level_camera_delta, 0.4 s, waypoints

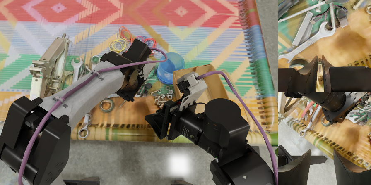R 40 499 118, -67 44 61, 74 49 46, 40. L -42 660 221, 11 98 15, 81 0 -58, 8. Camera 703, 0 94 34, 100 0 0

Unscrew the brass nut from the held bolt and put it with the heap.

R500500500500500500501 L501461501492465495492
